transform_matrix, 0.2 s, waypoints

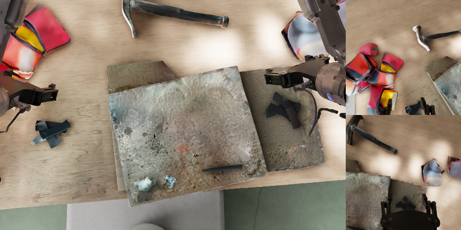R 374 -264 136, 42 13 -90, 33 -94 2, 71. L 346 195 138, 43 -13 -89, -33 -94 -2, 71. Camera 151 -7 857, 19 -6 -98, -2 -100 6
right matrix: 0.845 0.328 0.423 0.374 0.301 -0.945 0.132 -0.264 0.443 0.016 -0.896 0.136; gripper: 0.071
left matrix: 0.841 -0.331 0.427 0.346 -0.304 -0.943 -0.133 0.195 0.447 -0.018 -0.895 0.138; gripper: 0.071

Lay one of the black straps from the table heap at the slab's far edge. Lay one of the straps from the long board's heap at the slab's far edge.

right matrix: 0.866 0.355 0.351 0.359 0.336 -0.935 0.116 -0.272 0.370 0.018 -0.929 0.131
left matrix: 0.862 -0.365 0.352 0.327 -0.346 -0.931 -0.120 0.190 0.372 -0.019 -0.928 0.134; gripper: 0.070
